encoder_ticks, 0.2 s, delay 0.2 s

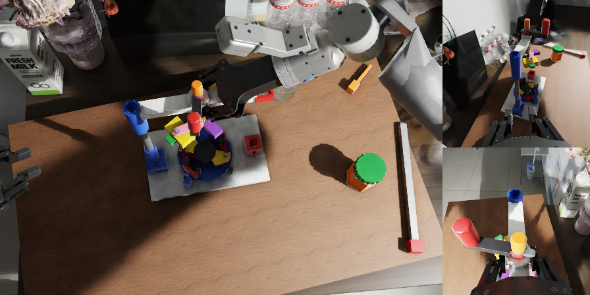R joints 65 43 -61 -84 44 26 59, 475 -16 359, 5 87 -49, 100 -5 1, 32. L joints -95 87 100 -98 -71 7 -60, 422 242 390, 32 -87 -38, -94 -34 0, 24. Camera 169 19 1042, 31 -7 -95, -23 -97 0
2785,2538,1355,1089,2553,2341,2723,32,968,3043,3182,934,1244,2132,1364,24

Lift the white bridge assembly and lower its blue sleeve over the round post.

2775,2537,1351,1093,2548,2329,2718,20,968,3043,3182,934,1244,2132,1364,25
